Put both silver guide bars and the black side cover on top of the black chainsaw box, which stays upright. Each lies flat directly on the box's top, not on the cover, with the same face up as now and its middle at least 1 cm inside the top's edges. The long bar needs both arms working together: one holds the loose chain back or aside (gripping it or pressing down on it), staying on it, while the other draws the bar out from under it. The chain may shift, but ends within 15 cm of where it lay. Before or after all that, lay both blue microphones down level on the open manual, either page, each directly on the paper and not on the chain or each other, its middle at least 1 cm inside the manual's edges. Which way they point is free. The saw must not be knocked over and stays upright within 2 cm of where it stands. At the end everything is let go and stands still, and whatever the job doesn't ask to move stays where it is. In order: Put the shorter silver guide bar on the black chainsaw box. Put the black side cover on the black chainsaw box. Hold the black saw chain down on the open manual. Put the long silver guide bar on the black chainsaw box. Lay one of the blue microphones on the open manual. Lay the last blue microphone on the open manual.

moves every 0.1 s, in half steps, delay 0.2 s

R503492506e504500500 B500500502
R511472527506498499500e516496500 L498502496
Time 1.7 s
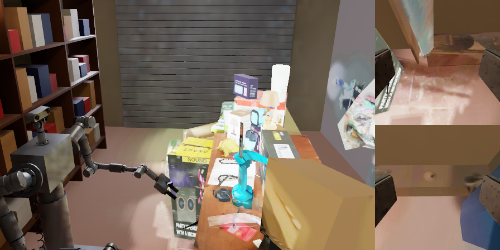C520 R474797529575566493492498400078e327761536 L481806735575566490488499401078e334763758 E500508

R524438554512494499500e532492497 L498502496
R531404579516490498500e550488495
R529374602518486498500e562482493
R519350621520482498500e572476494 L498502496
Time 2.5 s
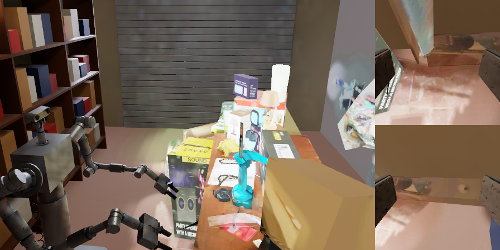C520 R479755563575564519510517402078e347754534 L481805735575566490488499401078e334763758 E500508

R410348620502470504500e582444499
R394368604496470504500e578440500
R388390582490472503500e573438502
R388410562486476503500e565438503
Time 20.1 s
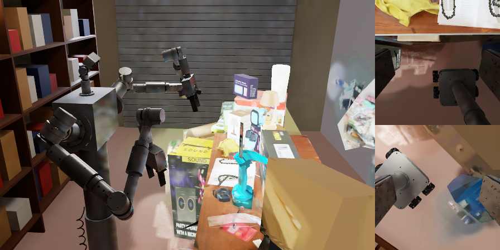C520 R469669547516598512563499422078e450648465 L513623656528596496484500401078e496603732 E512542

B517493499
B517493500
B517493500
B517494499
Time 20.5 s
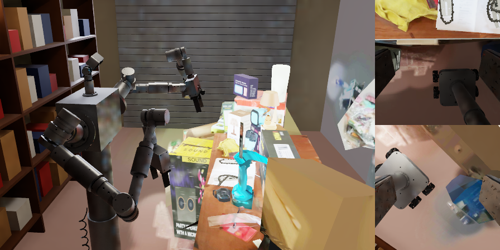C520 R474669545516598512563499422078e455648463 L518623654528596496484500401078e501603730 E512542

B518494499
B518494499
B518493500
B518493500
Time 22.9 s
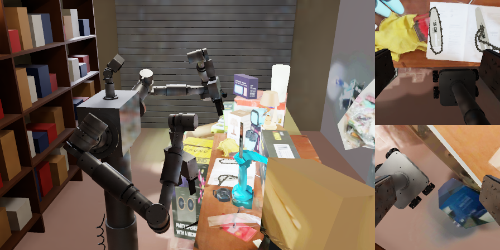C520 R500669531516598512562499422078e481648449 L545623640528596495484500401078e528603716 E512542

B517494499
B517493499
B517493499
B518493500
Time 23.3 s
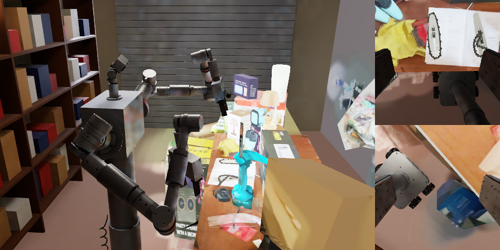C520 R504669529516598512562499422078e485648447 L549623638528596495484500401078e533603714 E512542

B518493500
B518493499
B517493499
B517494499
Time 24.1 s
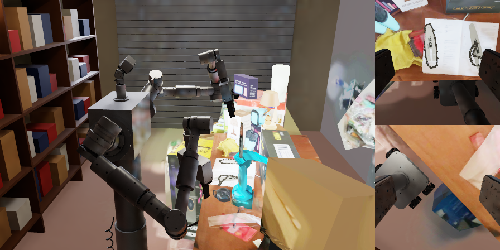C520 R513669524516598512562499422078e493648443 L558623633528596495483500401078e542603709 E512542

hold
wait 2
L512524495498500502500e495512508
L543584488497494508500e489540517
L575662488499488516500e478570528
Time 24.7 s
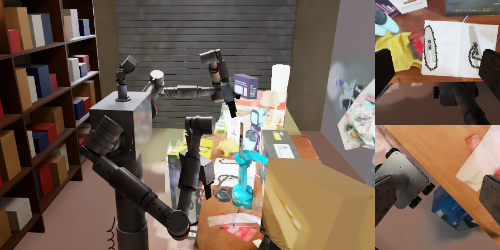C520 R514669523516598512562499422078e495648442 L560624632528596495483500401078e543605709 E512542

L592722504501488516500e467588535
L584748529505490512500e459590539
L558724547509492509500e459576533
L531650541508496505500e472548522
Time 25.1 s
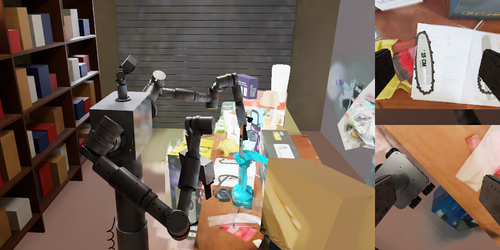C520 R514669523516598512562499422078e495648442 L576659631520598495490497401078e538617715 E512542

L508562519e487520511
L502512504
hold
hold
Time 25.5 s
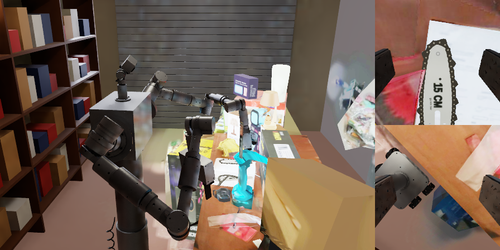C520 R514669523516598512562499422078e495648442 L582686637517599500493502400078e533627719 E512542

hold
L500508500500500500468
L500516500500502500468
L500518500500502500486
L500520502
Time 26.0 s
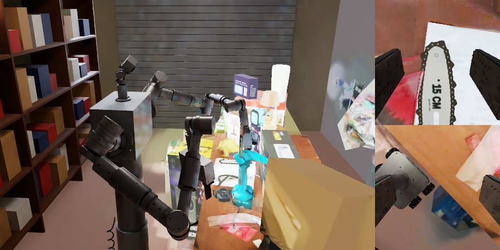C520 R514669523516598512562499422078e495648442 L582686637517598500492501400055e533627719 E512542

L500520500
L498520500
L498516500
L500514502
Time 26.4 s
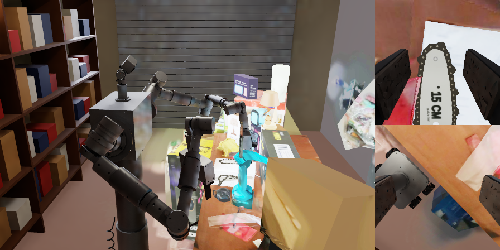C520 R514669523516598512562499422078e495648442 L583690637518598500492501400048e532628719 E512542

L500508500500500500460
L500502500500500500460
L500498500500500500471
L500500500500500500475
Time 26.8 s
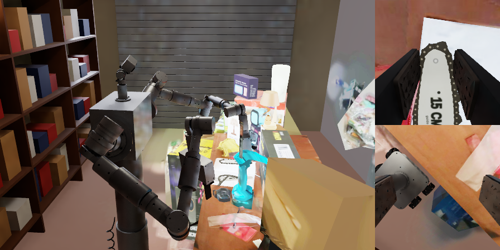C520 R514669523516598512562499422078e495648442 L582692637518598500492501400027e532629719 E512542

L500500500500500500475
L500498500500500500475
L499496492
L498492482
L499484484
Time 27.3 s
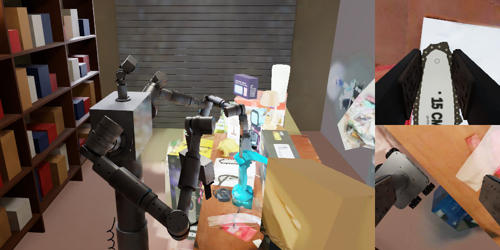C520 R514669523516598512562499422078e495648442 L582692637518598500492501400026e532629719 E512542

L501478490
L501474494
L499474494
L500484496
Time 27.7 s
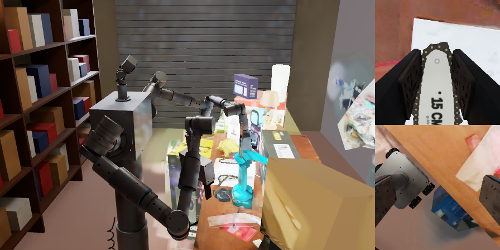C520 R514669523516598512562499422078e495648442 L582690634517598500491502400026e533629717 E512542

L502496500
hold
hold
L502482498e506490497
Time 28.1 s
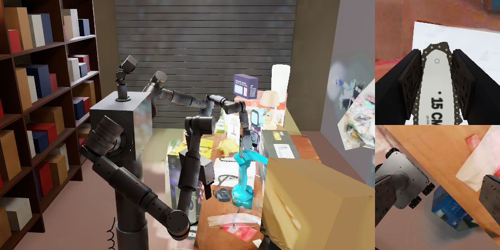C520 R514669523516598512562499422078e495648442 L582687634517598500492502400026e534627715 E512542

L511434493502502502490e519464486
L515374485502506504490e534432473
L512322481499512506490e541406467
L496292480497516506490e537388465
L478282480496520506490e529382466
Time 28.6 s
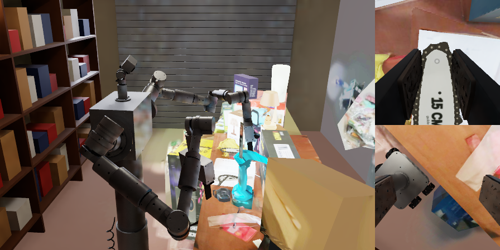C520 R514669523516598512562499422078e495648442 L583670632514599501488502401026e539618712 E512542

L463298483496522506490e519390469
L461336491496520504490e510410477
L470398495498514500490e503444486
L488458497e501476494
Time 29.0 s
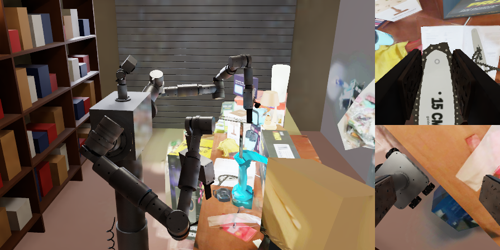C520 R514669523516598512562499422078e495648442 L577628628509600497474499404026e544597706 E512542

L498492500
hold
hold
hold
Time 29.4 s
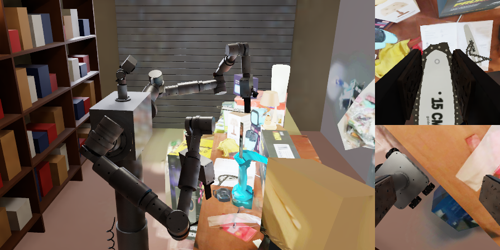C520 R514669523516598512562499422078e495648442 L575618628509599495470498405026e544591704 E512542

L505502492500502502490e501498494
L516512473500508504490e504494480
L532524451497512508490e507490462
L548534432497516508490e509484445
L561540423499520506490e508478428
L573542420500522502490e507474418
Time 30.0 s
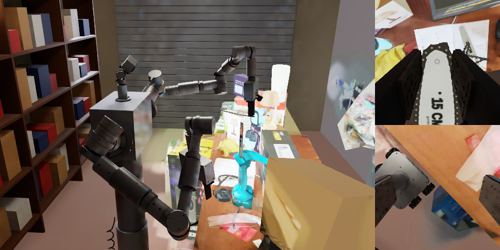C520 R514669523516598512562499422078e495648442 L580623621504600494463496407026e545589699 E512542

L585540423498520496490e501472414
L592534432499518492490e497472413
L595522444501518488490e493472415
L592508458501516484490e489474423
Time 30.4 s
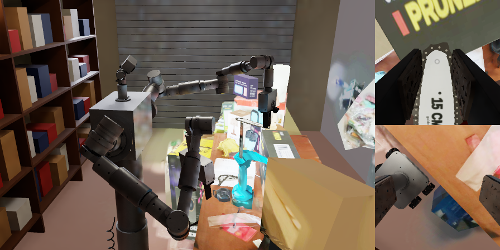C520 R514669523516598512562499422078e495648442 L597632606503600493449495414026e546584683 E512542

L581498471502512482490e487478437
L562492481501508484490e490484455
L537492489501506490490e492490471
L514496495e497494488
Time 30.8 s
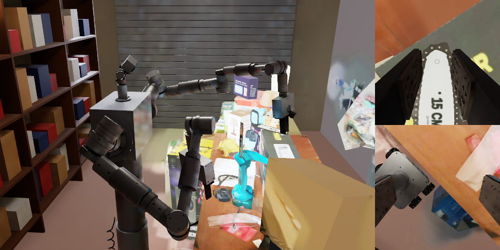C520 R514669523516598512562499422078e495648442 L615634598513599493439502420026e545580668 E512542

hold
hold
hold
hold
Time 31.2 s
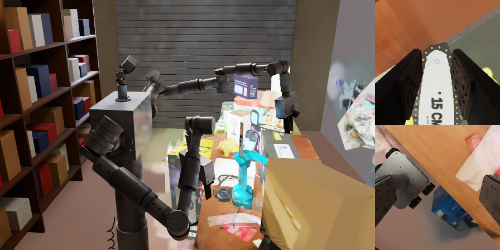C520 R514669523516598512562499422078e495648442 L618633597516598493438504422026e544579665 E512542

L500510502
L500522500
L500520500
L500514502
L500506500500498500514
L500502500500498500514
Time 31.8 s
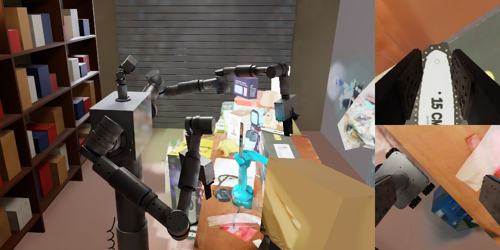C520 R514669523516598512562499422078e495648442 L618636596516598492437504422026e544580666 E512542

L500500500500500500509
hold
hold
hold
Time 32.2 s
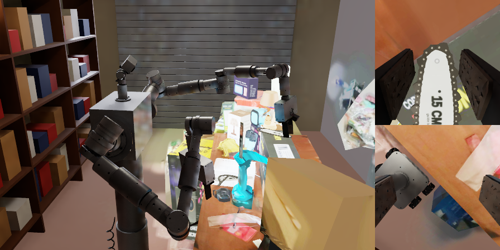C520 R514669523516598512562499422078e495648442 L618637596516598492438504422040e544580666 E512542

L494488505
L487478509
L487472511500500500538
L487472511500500500538
L493484507500500500520
L500494504
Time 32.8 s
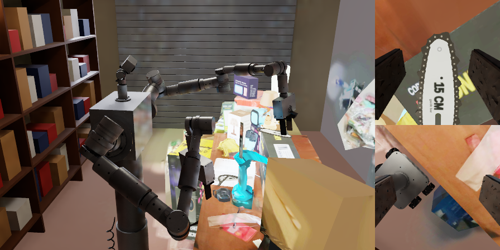C520 R514669523516598512562499422078e495648442 L616633598516598493438505422068e544578669 E512542

L500498500
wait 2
L494500496e500500504
L480500478498502498500e500498504
L459500458498506496500e499494506
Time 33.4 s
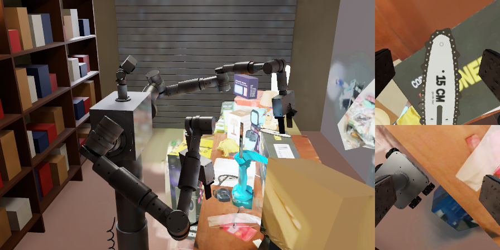C520 R514669523516598512562499422078e495648442 L615632599516598493438505421078e544577670 E512542

L439502443498508496500e499492506
L418506431496508496500e498490506
L398510429496510496500e497488508
L381516434496512498500e497486508
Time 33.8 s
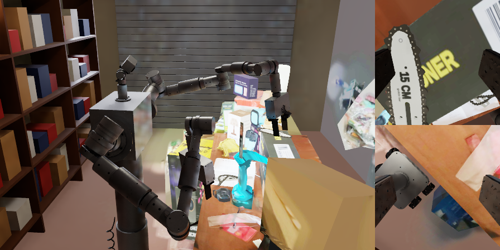C520 R514669523516598512562499422078e495648442 L605632589518598491435505424078e544576671 E512542

L368522443496512500500e497486508
L361526456498512500500e497488508
L358530470498512502500e497488508
L363530482498512502500e497488508
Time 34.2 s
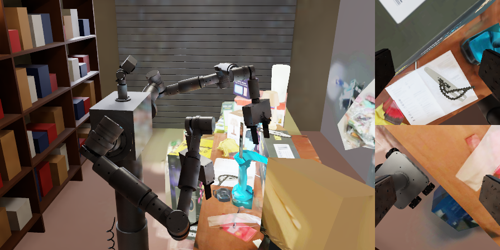C520 R514669523516598512562499422078e495648442 L579636575519597486430504429078e544574673 E512542

L378530496500510502500e498490506
L397526505502508504500e498490506
L423520510502506504500e498492504
L455512506e500496504
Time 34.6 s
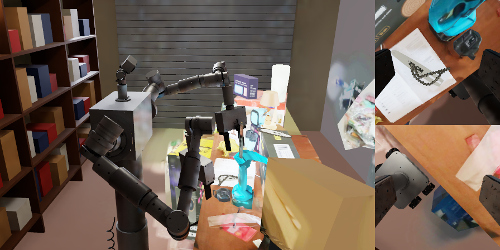C520 R514669523516598512562499422078e495648442 L551643572515598484424501434078e543572674 E512542

L484504503e500498502
hold
hold
hold
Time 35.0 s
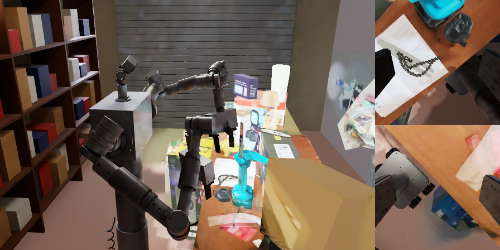C520 R514669523516598512562499422078e495648442 L542645573514598485423501436078e543572674 E512542

hold
L498546480498502498500e503520484
L485648441496510498500e509566445
L459722420496520500500e507604418
L447688441498520502500e502592432
L468584477500510502500e499544468
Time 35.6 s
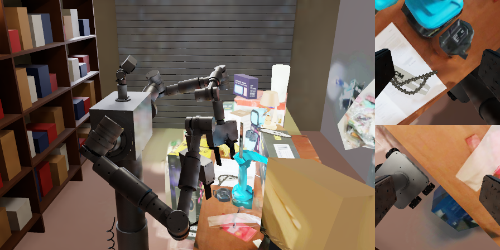C520 R514669523516598512562499422078e495648442 L542664564516597481420501440078e544578669 E512542

L492516495
hold
hold
hold
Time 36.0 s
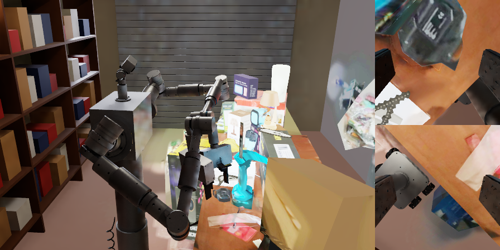C520 R514669523516598512562499422078e495648442 L535682560513597480416500445078e544588661 E512542

L504512504
L505524510500496498500
L504524504
L502522502
L500520498
L500520498
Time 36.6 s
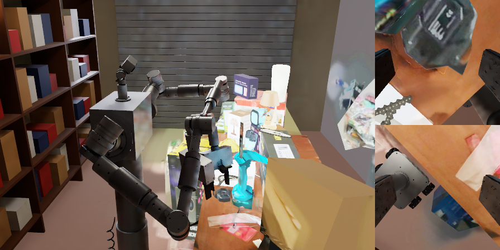C520 R514669523516598512562499422078e495648442 L537685560514597480417501444078e545590662 E512542

L502520498
L502520498
L500516498
L500512498
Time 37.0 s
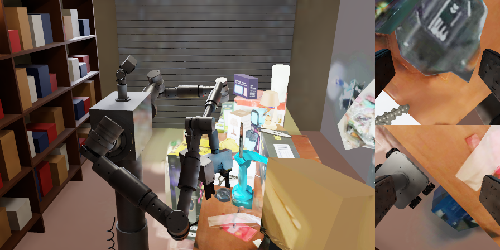C520 R514669523516598512562499422078e495648442 L537689560514597480417501444078e545591661 E512542

L500506500500500502460
L500502500500502502460
L500500500500500500460
L500500500500500500460
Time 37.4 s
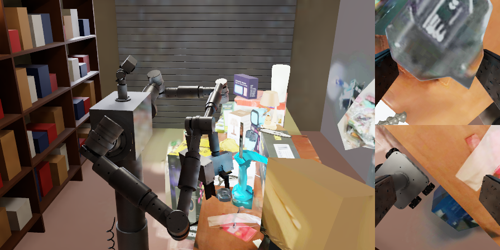C520 R514669523516598512562499422078e495648442 L538691559514597480417500444071e544593661 E512542

L500500500500500500460
L496490502
L492480503
L492476505
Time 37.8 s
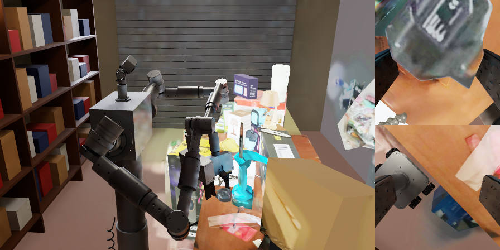C520 R514669523516598512562499422078e495648442 L538691559514597480417500444071e545593661 E512542

L494476505
L494476505
L494474505
L496484502
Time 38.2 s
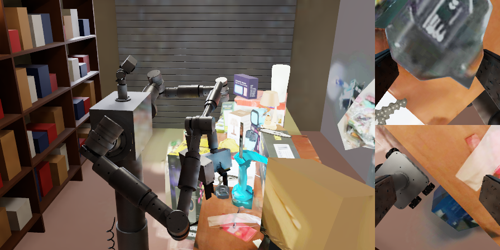C520 R514669523516598512562499422078e495648442 L536688561514597480417500444071e545591662 E512542

L500494500
hold
hold
L513472511e503486514
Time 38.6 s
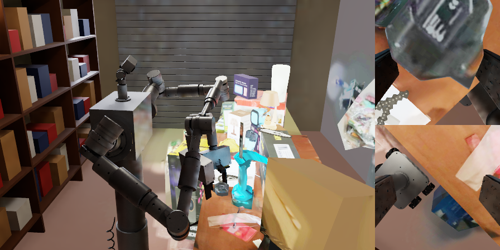C520 R514669523516598512562499422078e495648442 L535685561514597480417500444071e545588664 E512542

L541402542502498500490e505454555
L562318579e502418600
L553264607498502502490e491398634
L526256623496508504490e476402643
L499294614496512502490e468424624
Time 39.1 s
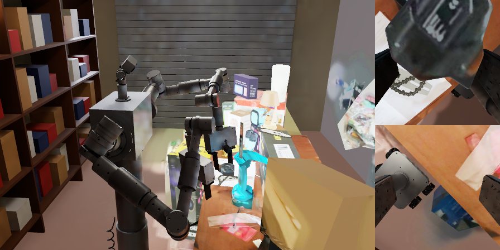C520 R514669523516598512562499421078e494648442 L543659573513598482417500444071e545578676 E512542

L490368577496510500490e473454580
L495446532e487482533
L500490506
hold
